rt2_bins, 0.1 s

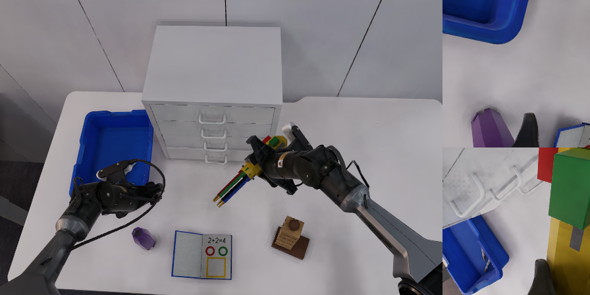R 340 -47 268, 37 45 -81, -54 -60 -58, 44. L 277 244 181, 27 -20 -94, 29 -92 27, 69. Camera 1 7 1014, 46 4 -89, 2 -100 -4

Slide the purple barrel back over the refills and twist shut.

0 128 128 128 128 128 128 255 114 134 120 142 141 138 75
